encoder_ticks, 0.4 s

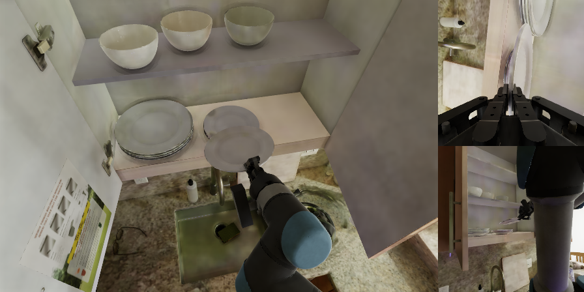R joints -236 -115 118 -138 -45 -133, 483 -164 935, 87 -1 -50, 49 13 86, 4. Camera 147 5 1455, 63 -16 -76, -24 -97 0
-636,740,3392,475,1538,530,4

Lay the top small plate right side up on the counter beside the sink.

-697,593,3415,718,1553,378,0
